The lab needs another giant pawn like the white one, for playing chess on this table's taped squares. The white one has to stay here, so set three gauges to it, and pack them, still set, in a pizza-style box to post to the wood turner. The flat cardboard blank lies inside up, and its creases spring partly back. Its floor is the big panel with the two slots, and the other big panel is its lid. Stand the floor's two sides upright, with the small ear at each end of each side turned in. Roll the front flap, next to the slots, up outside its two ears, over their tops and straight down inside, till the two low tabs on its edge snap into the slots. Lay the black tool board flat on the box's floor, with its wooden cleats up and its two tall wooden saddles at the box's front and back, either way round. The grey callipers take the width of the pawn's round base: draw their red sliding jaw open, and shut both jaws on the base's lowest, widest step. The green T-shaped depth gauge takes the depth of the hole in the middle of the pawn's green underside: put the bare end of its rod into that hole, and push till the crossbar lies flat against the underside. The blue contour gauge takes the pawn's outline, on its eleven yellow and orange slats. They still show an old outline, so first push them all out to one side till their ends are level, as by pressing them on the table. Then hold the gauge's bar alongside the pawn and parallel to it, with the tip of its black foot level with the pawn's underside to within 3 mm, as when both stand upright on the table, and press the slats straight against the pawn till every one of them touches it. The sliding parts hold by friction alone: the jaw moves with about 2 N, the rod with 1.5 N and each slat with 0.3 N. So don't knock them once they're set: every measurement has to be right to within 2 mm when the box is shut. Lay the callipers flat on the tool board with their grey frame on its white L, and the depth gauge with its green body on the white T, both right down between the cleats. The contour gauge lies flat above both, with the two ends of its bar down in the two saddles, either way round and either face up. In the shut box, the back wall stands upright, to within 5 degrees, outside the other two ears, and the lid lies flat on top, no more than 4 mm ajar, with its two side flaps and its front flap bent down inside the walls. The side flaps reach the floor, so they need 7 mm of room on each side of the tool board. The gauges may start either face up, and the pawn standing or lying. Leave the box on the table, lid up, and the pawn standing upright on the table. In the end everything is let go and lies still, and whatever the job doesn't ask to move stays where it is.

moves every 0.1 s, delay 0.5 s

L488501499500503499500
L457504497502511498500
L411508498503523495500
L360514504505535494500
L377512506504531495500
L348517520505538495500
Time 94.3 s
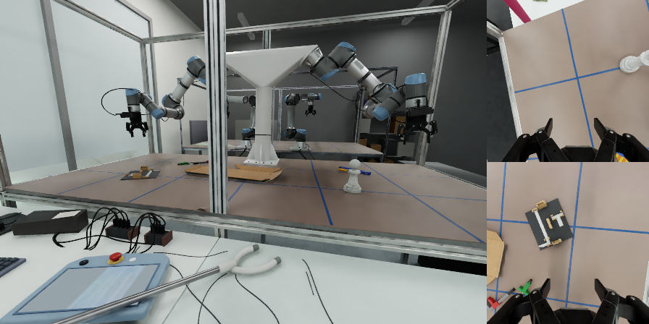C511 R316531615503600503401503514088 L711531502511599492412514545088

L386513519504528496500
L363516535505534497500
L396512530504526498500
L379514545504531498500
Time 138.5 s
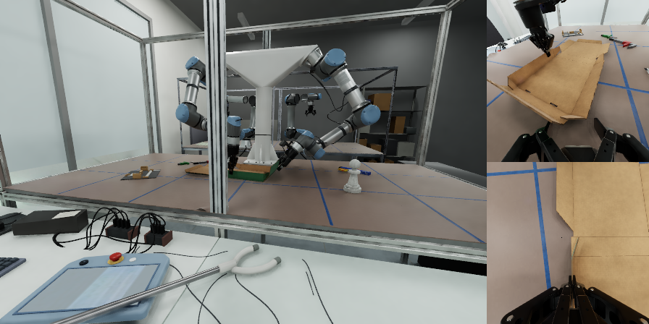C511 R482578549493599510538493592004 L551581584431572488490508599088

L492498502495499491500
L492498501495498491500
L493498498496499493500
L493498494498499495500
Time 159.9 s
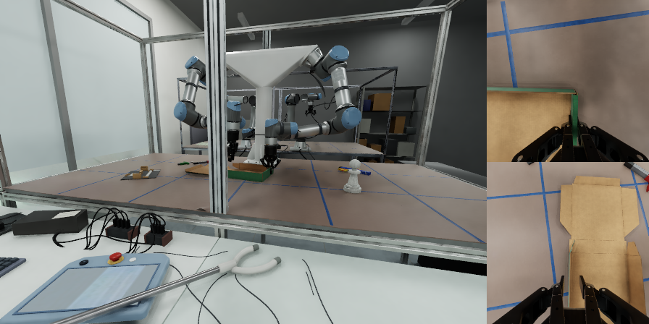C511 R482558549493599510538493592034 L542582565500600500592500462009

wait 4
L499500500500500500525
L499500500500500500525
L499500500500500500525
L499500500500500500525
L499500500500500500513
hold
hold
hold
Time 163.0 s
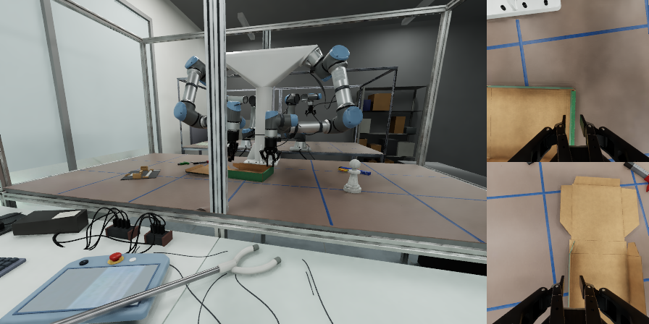C511 R482558549493599511538493592034 L542568566501600500592499462034

L499496499
L499498499
hold
hold
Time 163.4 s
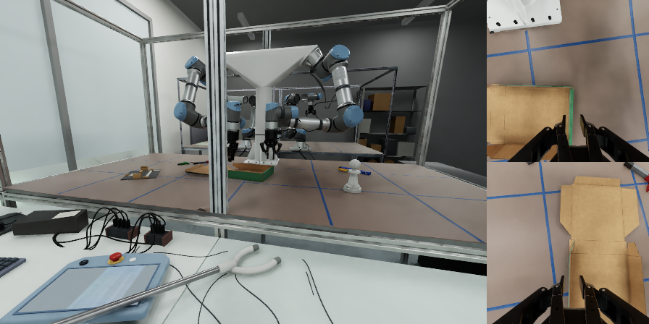C511 R482558549493599511538493592034 L542558566501600500592499462034

hold
hold
R499501500
R496501499500499500500
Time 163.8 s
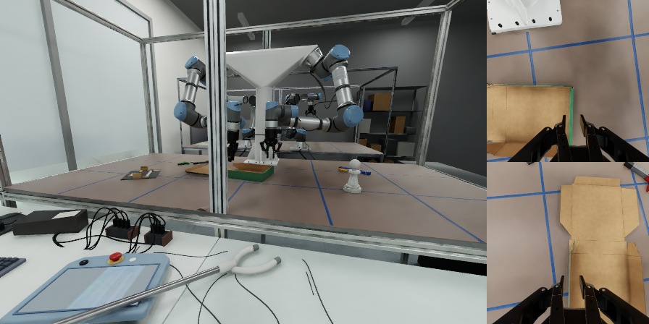C511 R482558549493599511538493592034 L542557566500600500592500462034

R491502498500497500500
R485504496500494500500
R478505495500491499500
R471506493500488499500
R465507492500485498500
R459508491501483498500
R453508491501480498500
R447509491501478498500
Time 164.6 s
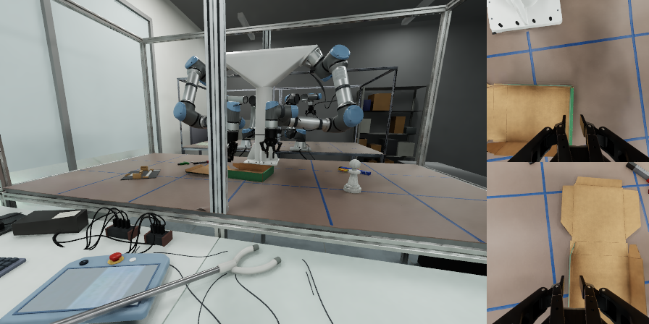C511 R480559549493599510536493593034 L542557565500600500592500462034

R441510491501476497500
R436510491501474497500
R431510492501472497500
R427510493501471497500
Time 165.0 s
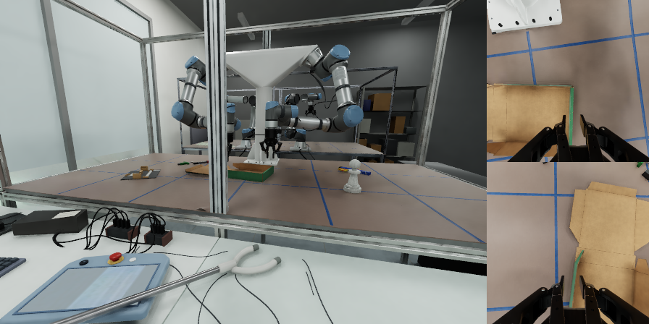C511 R473561547493599510525492597034 L542557565500600500592500462034

R424509494501469497500
R420509496501468496500
R418508498501466496500
R415507500501465496500
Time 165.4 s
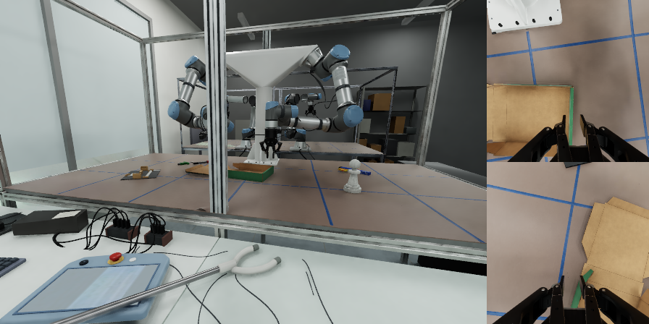C511 R459563545493599510505491599034 L542557565500600500592500462034

R413507503501465496500
R412506505500464496500
R411505508500464496500
R411504511500463496500
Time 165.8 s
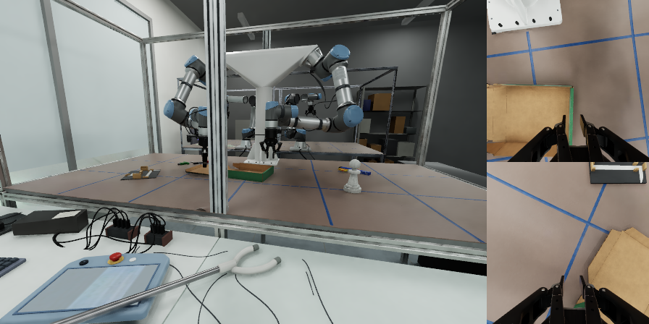C511 R442566543494599509479490597034 L542557565500600500592500462034

R412503513500463496500
R412502516500463496500
R414501518500463497500
R415501520499464497500
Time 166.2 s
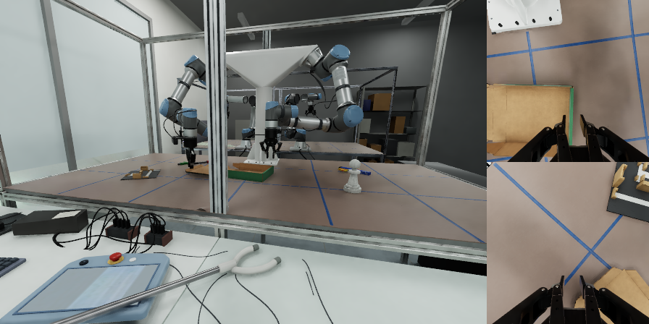C511 R421568543495600508451490587034 L542557565500600500592500462034

R418500522499464497500
R420500524499465497500
R423499526499466497500
R427498527499467497500
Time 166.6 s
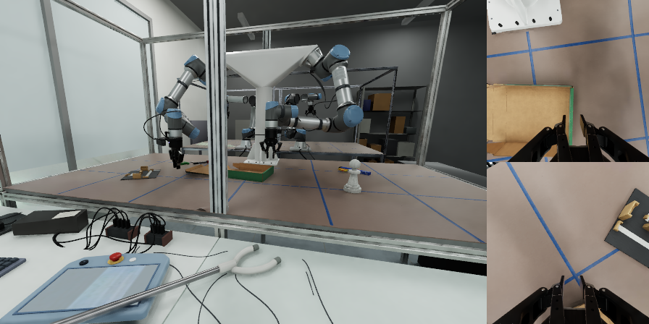C511 R400569546496600507427492568034 L542557565500600500592500462034

R430498528499468497500
R434498528499469498500
R439498529498471498500
R443497528498472498500
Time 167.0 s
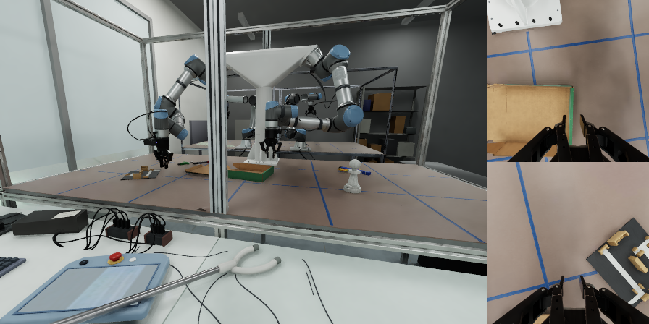C511 R380569551497600505410495543034 L542557565500600500592500462034

R448497527498474498500
R453497526498476498500
R458498524499479499500
R463498522499481499500
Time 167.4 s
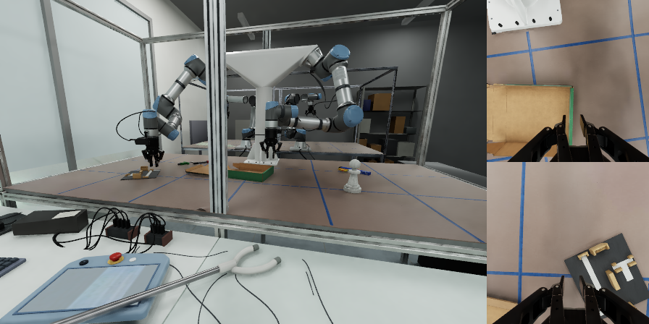C511 R363569557498600503401497517034 L542557565500600500592500462034

R468498519499484499500
R474498516499487499500
R479498513499490499500
R485499509499493500500
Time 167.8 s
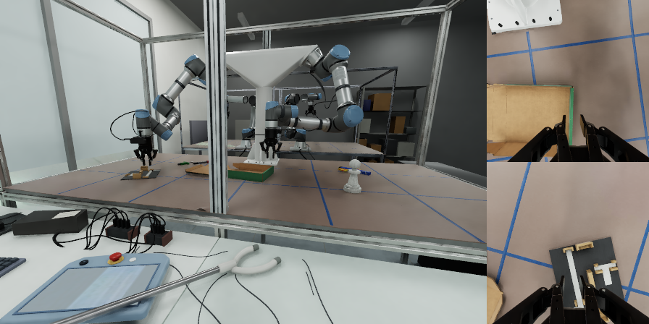C511 R350568563499600502400499495034 L542557565500600500592500462034

R491499506499495500500
R494499503
R497499502
R498499500
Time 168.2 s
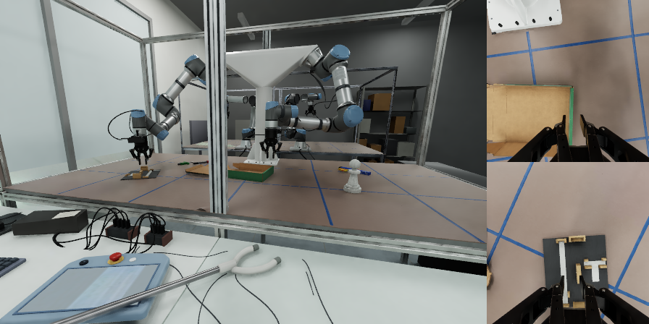C511 R342568568500600501402500481034 L542557565500600500592500462034

hold
hold
hold
hold
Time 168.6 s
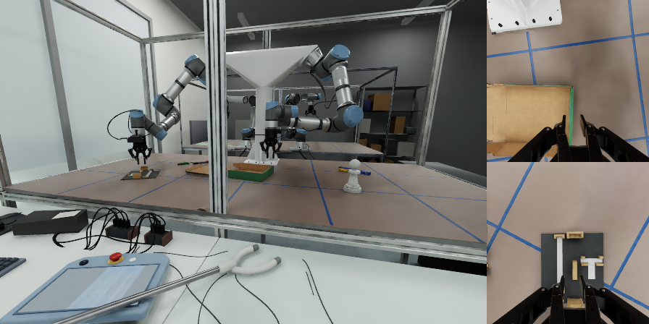C511 R339568570500600500403500476034 L542557565500600500592500462034

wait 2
R500506499
R499511498
R498516498501501500500
R498519498
R498519498
R498517498
R499516499
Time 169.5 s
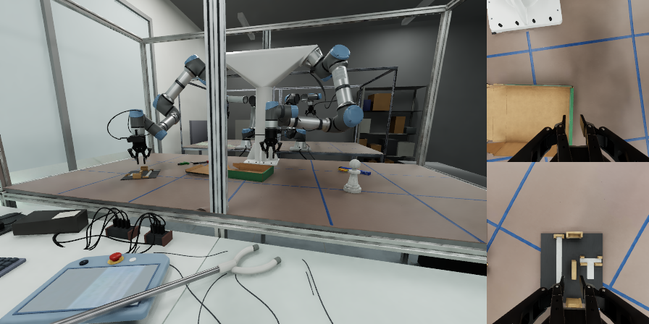C511 R339568570500600500403500475034 L542557565500600500592500462034

R499515499
R500514499
R500514500
R501513500
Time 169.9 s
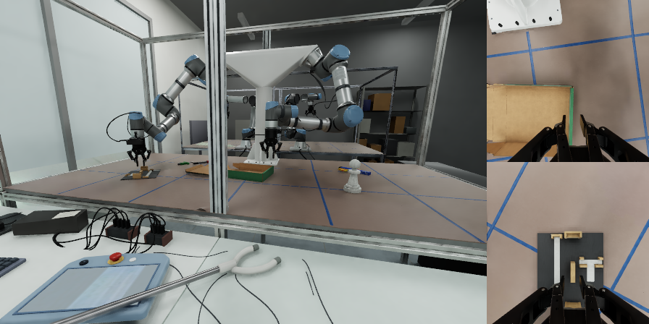C511 R338571569500600500403500476034 L542557565500600500592500462034

R501512500
R501511500
R501510500
R501509500
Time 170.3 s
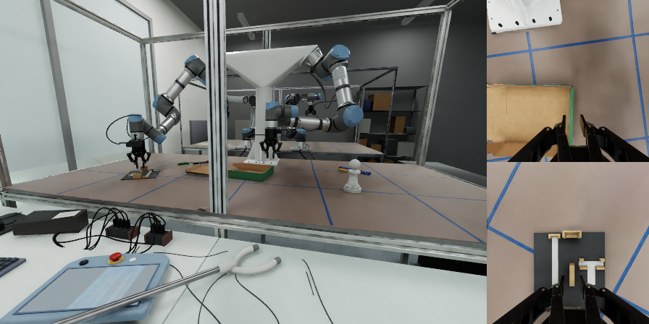C511 R337574569500600500403500476034 L542557565500600500592500462034

R501509500
R501508500
R501507500
R501507500
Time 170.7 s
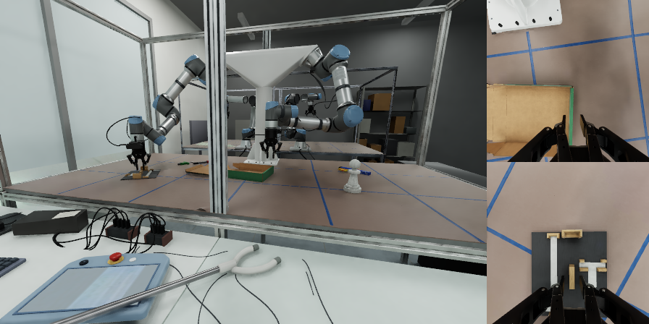C511 R337577569500600500403500476034 L542557565500600500592500462034

R501506500
R501506500
R501506500
R501506500
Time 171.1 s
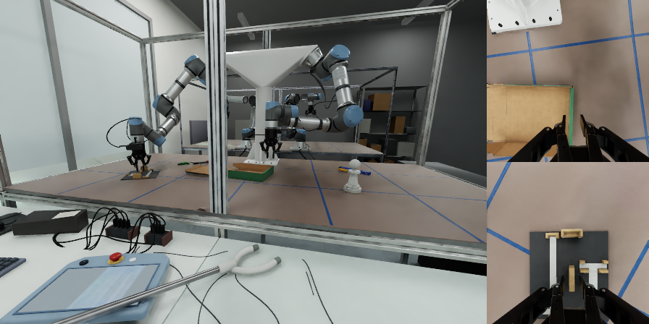C511 R337579569500600500403500476034 L542557565500600500592500462034

R502506500
R502506500
R502506500
R501506501
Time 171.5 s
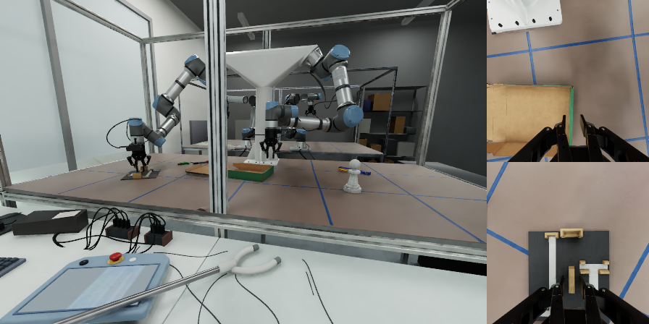C511 R337580569500600500403500476034 L542557565500600500592500462034

R501506501
R501505501
R501504500
R501503500
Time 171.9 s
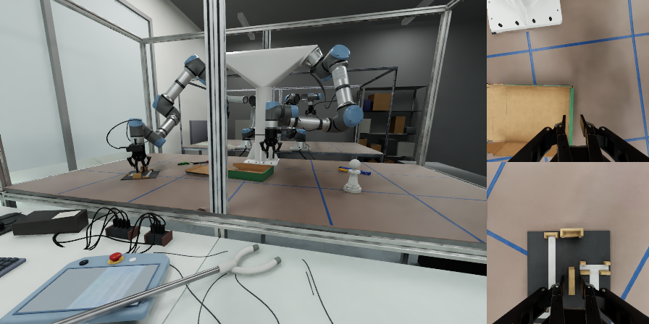C511 R337581569500600500403500476034 L542557565500600500592500462034

R502502500
R502502500
hold
hold
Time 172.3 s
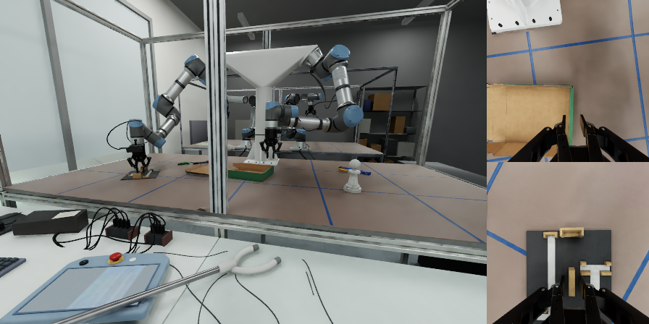C511 R337582569500600500403500476034 L542557565500600500592500462034

hold
hold
hold
R499499500500501500466
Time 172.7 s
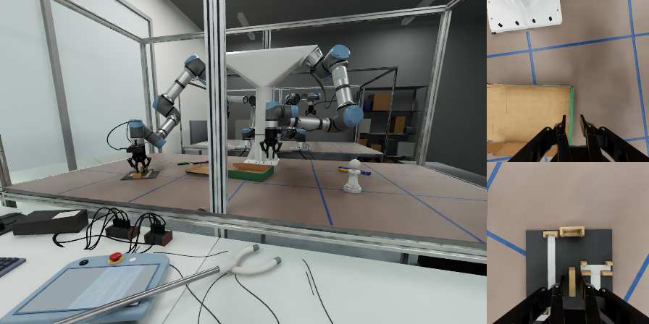C511 R337582569500600501403500476034 L542557565500600500592500462034

R499499500500501500466
R499499500500501500466
hold
R499499500500500500476
R500499500500500500487
